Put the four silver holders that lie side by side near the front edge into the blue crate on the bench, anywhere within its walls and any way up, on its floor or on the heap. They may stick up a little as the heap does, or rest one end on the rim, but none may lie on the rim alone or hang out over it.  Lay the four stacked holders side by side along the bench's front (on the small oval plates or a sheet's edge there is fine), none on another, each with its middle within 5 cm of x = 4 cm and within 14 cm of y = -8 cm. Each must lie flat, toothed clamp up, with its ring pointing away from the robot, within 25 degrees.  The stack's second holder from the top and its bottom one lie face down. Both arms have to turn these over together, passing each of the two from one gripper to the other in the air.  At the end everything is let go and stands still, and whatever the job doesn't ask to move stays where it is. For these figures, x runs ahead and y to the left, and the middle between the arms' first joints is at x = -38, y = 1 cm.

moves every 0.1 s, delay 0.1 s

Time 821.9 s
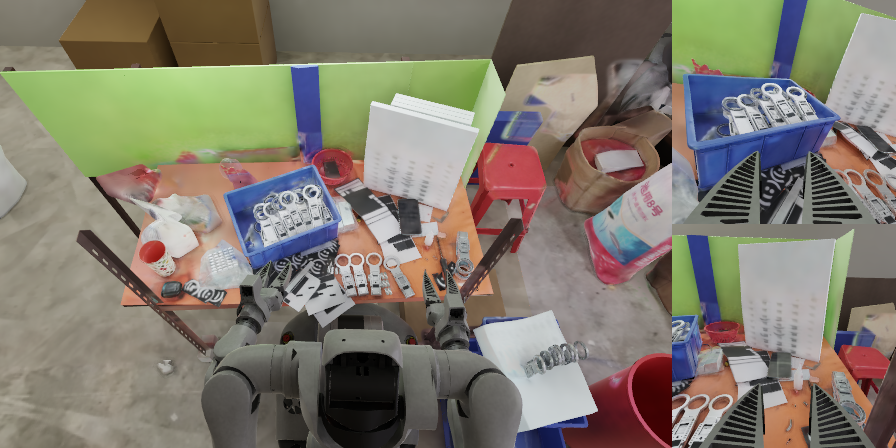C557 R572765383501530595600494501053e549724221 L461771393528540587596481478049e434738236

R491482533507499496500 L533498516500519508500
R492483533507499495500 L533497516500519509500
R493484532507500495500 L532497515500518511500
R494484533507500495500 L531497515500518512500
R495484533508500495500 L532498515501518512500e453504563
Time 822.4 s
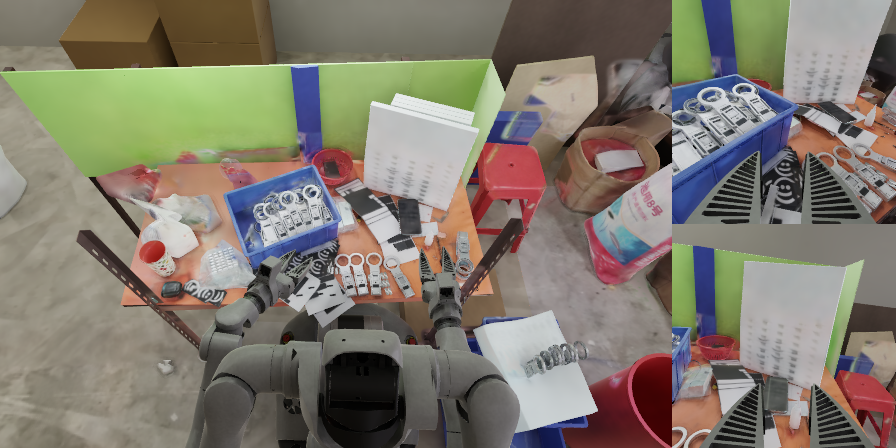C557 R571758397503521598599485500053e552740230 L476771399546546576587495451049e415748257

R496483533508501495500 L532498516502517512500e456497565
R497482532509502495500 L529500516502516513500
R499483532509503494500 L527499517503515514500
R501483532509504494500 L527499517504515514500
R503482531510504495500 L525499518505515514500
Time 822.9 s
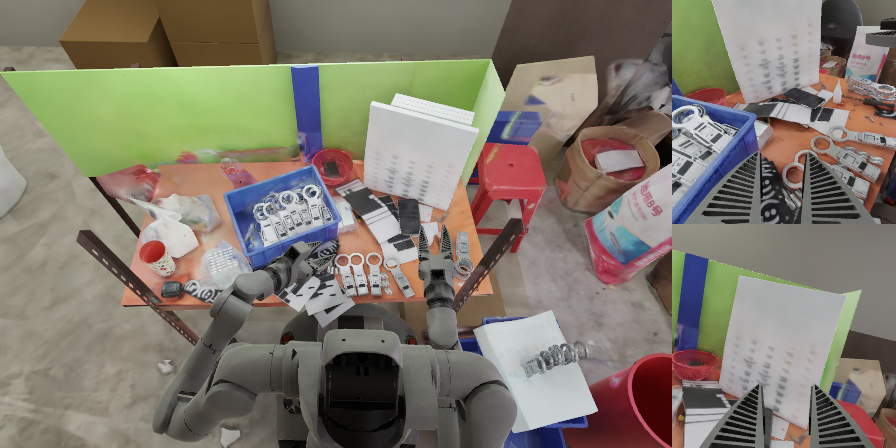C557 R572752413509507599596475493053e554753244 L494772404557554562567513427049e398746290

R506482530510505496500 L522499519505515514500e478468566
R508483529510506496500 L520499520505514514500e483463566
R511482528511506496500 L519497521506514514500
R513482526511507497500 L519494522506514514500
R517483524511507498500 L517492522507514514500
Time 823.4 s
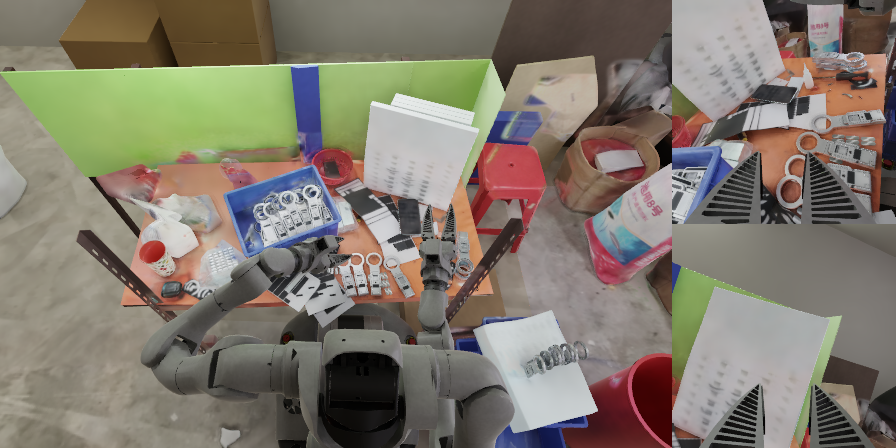C557 R579744427520489597592468477053e554762259 L509776407559565548539529413049e393732322

R519484523511507499500 L514491523507513515500
R525485520511508499500 L513491520507512515500
R530485518511509500500 L511489521507512515500
R531486517510508501500 L509491517506512515500
R532486516510508502500 L507490516506511515500
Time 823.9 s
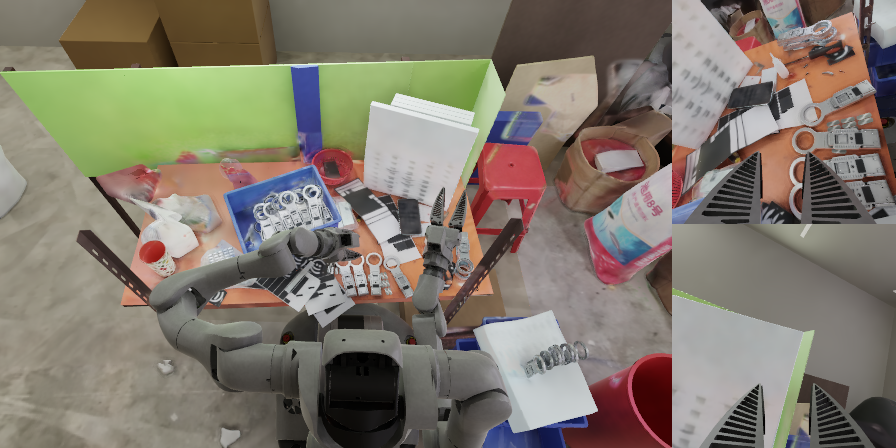C557 R590739436533472590588473460053e553768274 L517779411551576539506542409049e399716349

R533487514510508503500 L505491513507511515500
R534488513509507503500 L504491512507511515500
R534489512509507504500 L502492510507511515500
R534490512509507505500 L501492508508511515500
R535491512508507507500 L500493506508511515500
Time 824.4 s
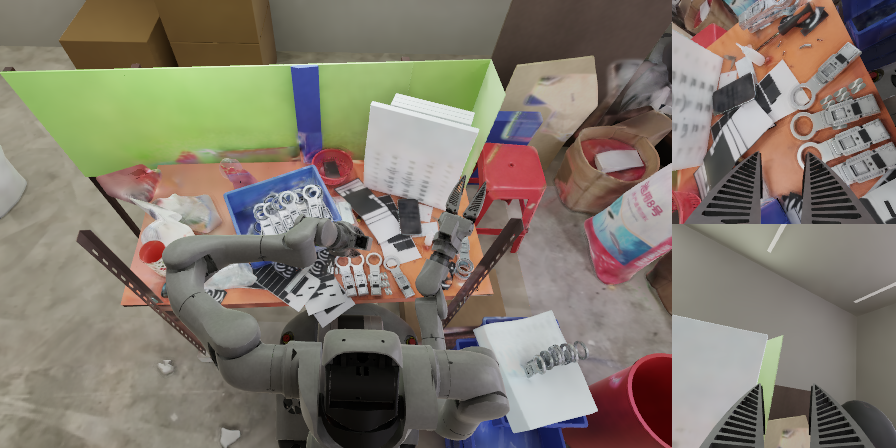C557 R605734442545460580583485446053e553770290 L518781413536585537475547416049e411699365

R536492511508506507500 L500493505508511515500
R535493511508506508500 L499494504509511515500
R536495511508507509500 L498495503509511515500
R535497511508507510500 L496495502509511514500
R535500511509507511500 L496495501509512514500
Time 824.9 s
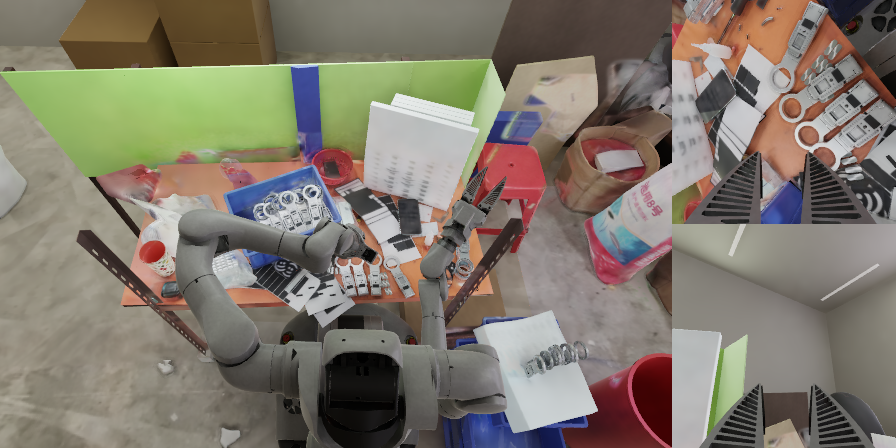C557 R621733448559458569577504437053e553768307 L516782412520588543446547430049e424683373

R532504510509507513500 L496496499508513513500
R530507509509508515500 L497497499508514513500
R525511506508508516500 L496498497507515513500
R520514505508508516500 L496498497506516512500
R517519502508508516500 L495499497504517511500
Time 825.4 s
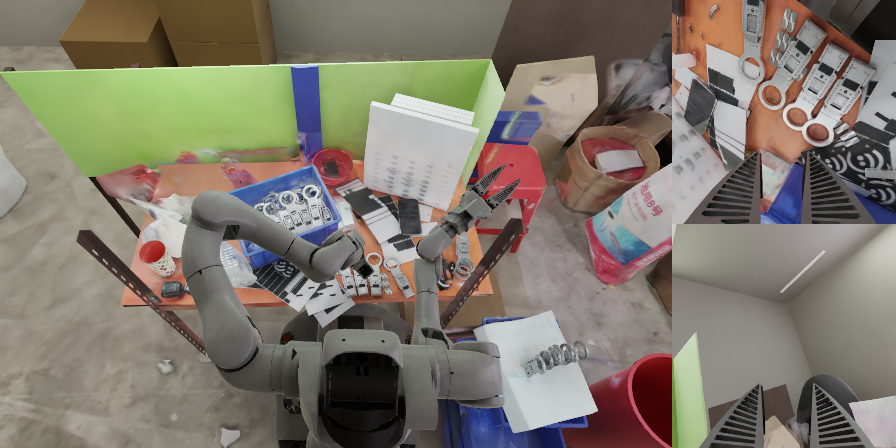C557 R635739451576465554564531430053e550762325 L511783411511585551422539452049e434670375

R514522501508508517500 L494499496502517511500
R511526500507508517500 L493499496499517511500
R508528500507507517500 L492500495497518511500
R506530499505507516500 L490501496493515510500
R504530499504507515500 L490500495490513509500
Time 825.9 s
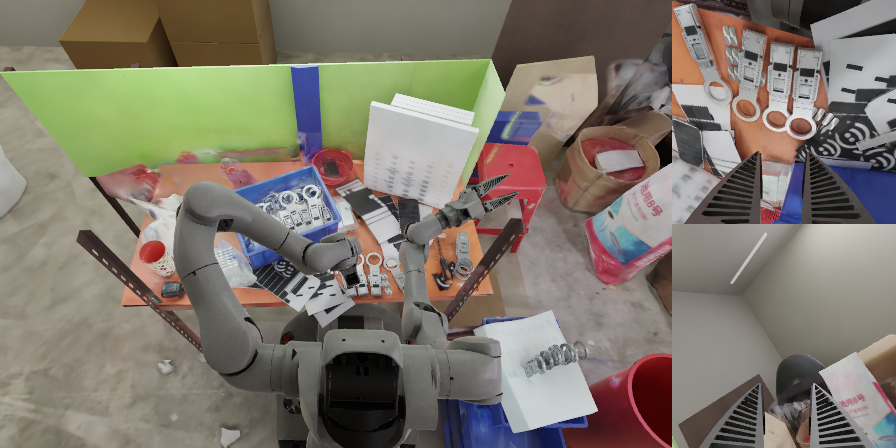C557 R640753451590483540542556429053e546752340 L507785408509588546405521478049e434660371

R502528499503506513500 L491500494488509507500e497482491
R501523499502505511500 L493500495488506506500e503486494
R502519499501504509500 L497499498490505504500
R502510499501503505500 L498499498494503502500
R502509498501502504500 L499500497495501502500
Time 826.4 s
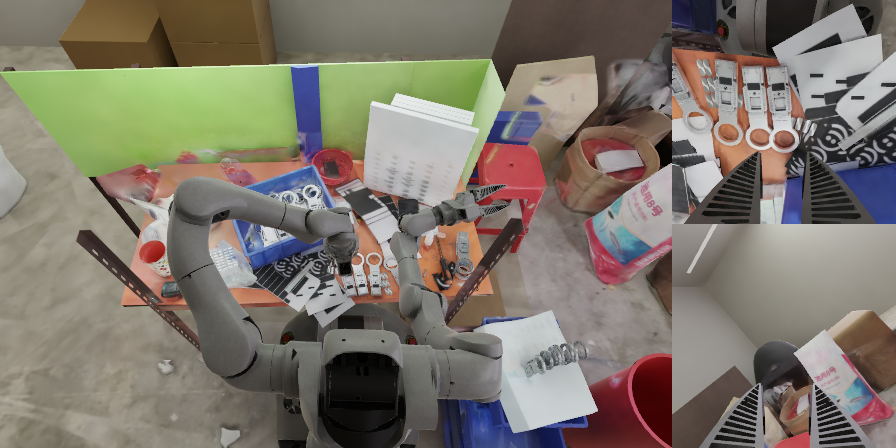C557 R640765451595499532525565428053e545742350 L503785405504596528401507489049e433654368

R503511497500503505500 L498500496494501502500e509494500
R502511498500503505500e499488510 L499501496494501502500e510494500
R501508499500502504500 L500499499496501502500
R502506498500502503500 L500499498497501501500
R502508497500502503500 L500500497497501501500
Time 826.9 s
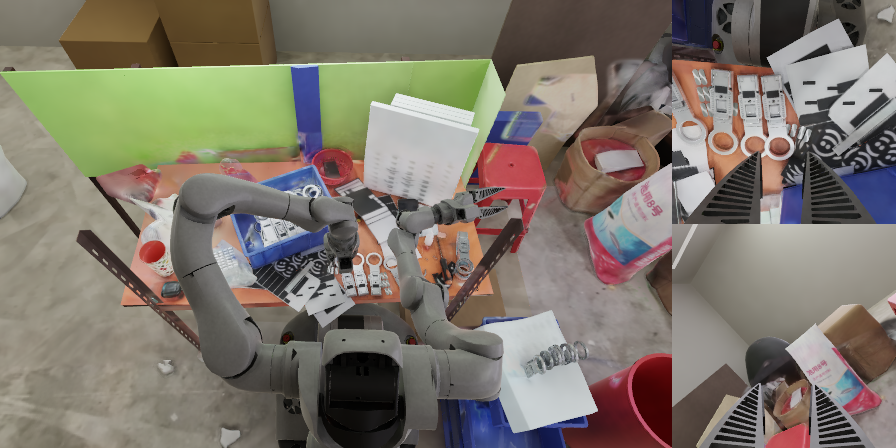C557 R639769451595505529519567428053e546738354 L502786404501598520401503490049e436652368

R503506498500502503500 L499501497496500501500e508495500
R503506498500501503500 L499501497496500501500e510494500
R503506497500501503500 L501499500498501501500
R502508497e501490507 L501499499
R502506497e502488509
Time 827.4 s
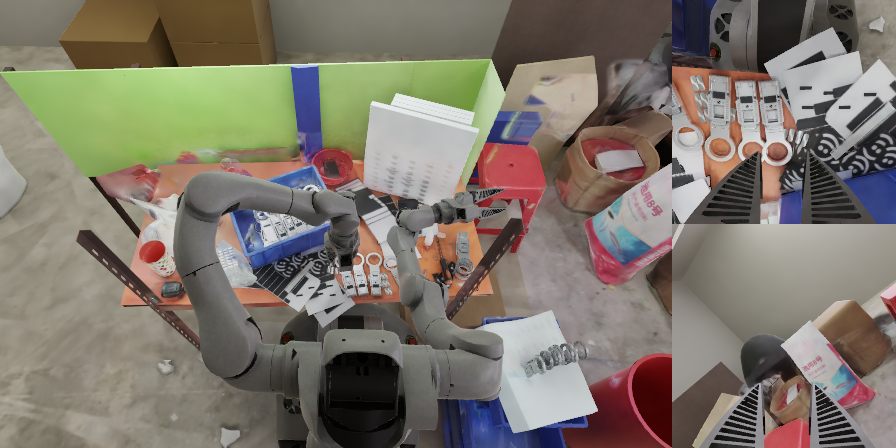C557 R640772450596508528515567427053e545737355 L502786403499599515400500490049e438651368

R493501503e501494505
R498499501e505498503
R502500499e506499503
R502501499e506499503
Re507499503
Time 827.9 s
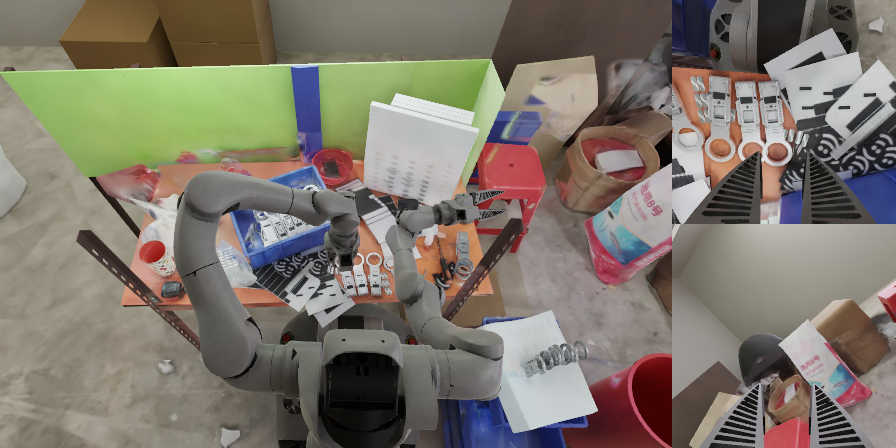C557 R640773450596509528515567427053e545734357 L502786403499599515400500490049e438651368

Re506500503
R499497501e505500502
R499497501e505500502
Re506500503
R501503499e507500503
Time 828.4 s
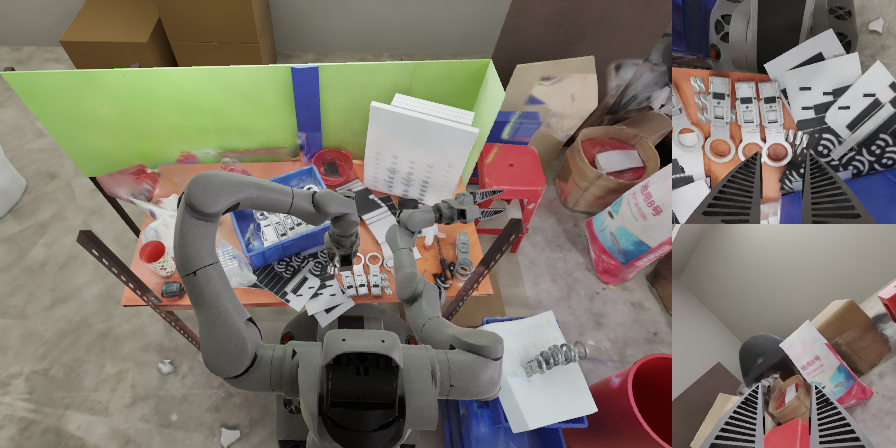C557 R640772451596509528515568428053e544734357 L502786403499599515400500490049e438651368

R501504498e507500503
Re506500503
Re506500503
Re506500503
Re506500503
R502499499501501500500e505494507
R507497497501503501500e507491509
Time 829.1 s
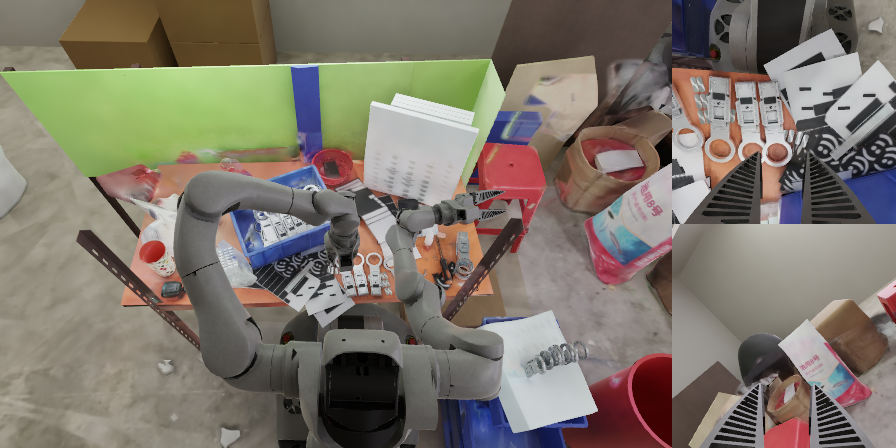C557 R640773450596509527514567428053e545733358 L502786403499599515400500490049e438651368

R513494496502504502500e507489510
R519492493503506503500e508488511
R520491491503508505500e509484513
R524490488504509506500e511481514
R524492486505510507500e512479515
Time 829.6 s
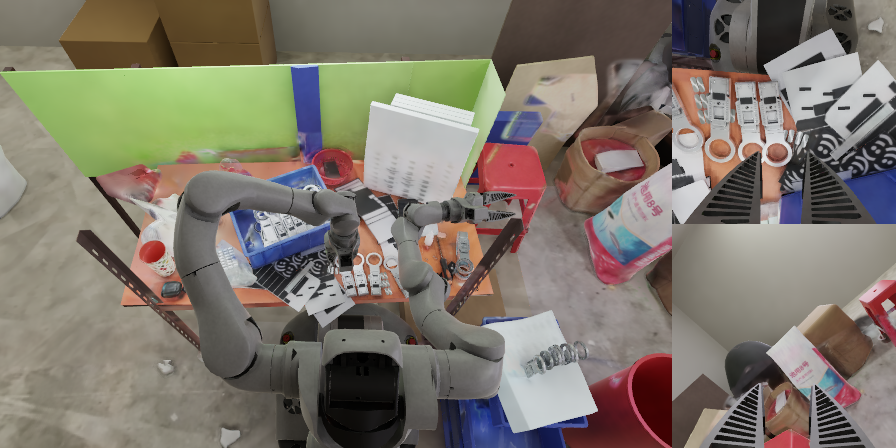C557 R650771444598515515500571429053e550726363 L502786403499599515400500490049e438651368

R518493489505510509500e515476516
R517494488505511510500e517475515
R514497487505511511500e517474514
R508500489506510511500e515474513
R501502492506509512500e514473511
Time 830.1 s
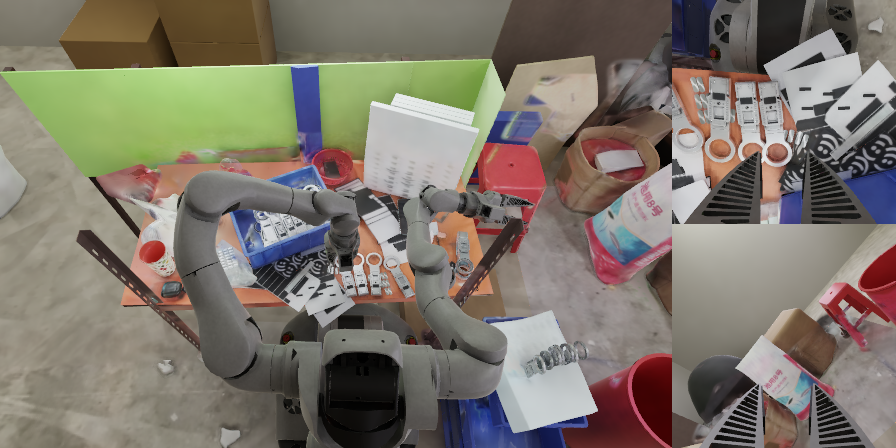C557 R657772435595532499474574438053e557715369 L502786403499599515400500490049e438651368

R494502496506508513500e512472510
R487502499506507514500e511472509
R480502503506506514500e510472507
R475499508507505514500e509474506
R472498512507504514500e508476504
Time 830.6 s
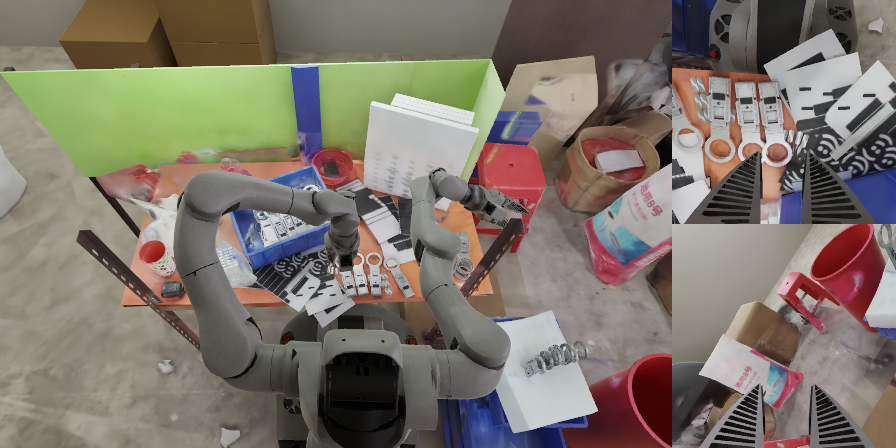C557 R651776433585552492451571448053e563704373 L502786403499599515400500490049e438651368

R470497512506503513500e507478503
R469496513505502512500e505481502
R470495513505501511500e504482502
R473495513505501509500e503484501
R476494511504500507500e502487501
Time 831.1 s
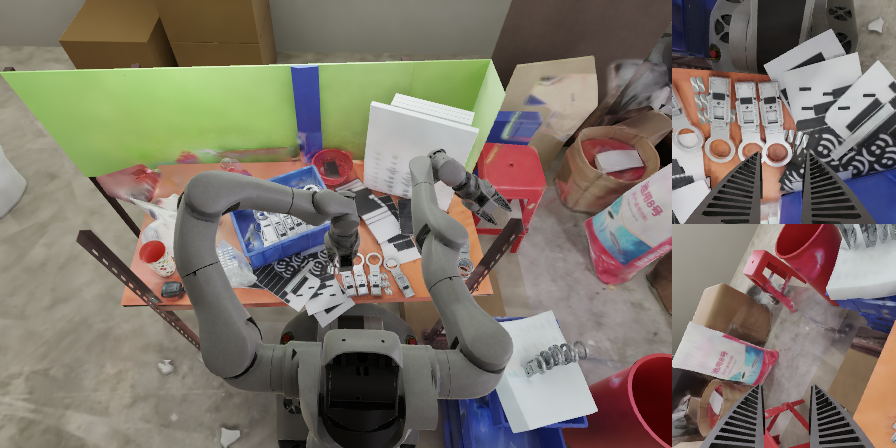C557 R636777439572570494435563457053e566695374 L502786403499599515400500490049e438651368

R481496509503500506500e502490501
R488496506502500504500e501492500
R495498503e501495500
R498499501
hold
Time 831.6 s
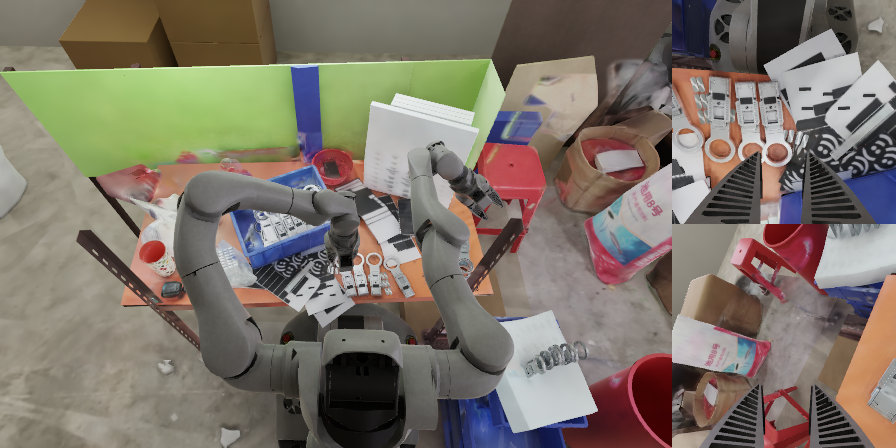C557 R630775442567574496431560460053e566692374 L502786403499599515400500490049e439651368

hold
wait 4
R496503498502503505500 L513500500498498500500
R493507495504507510500 L526499500498496500500
R494505494505509511500 L532501501498495500500
R494504494505509511500 L531502502498494500500
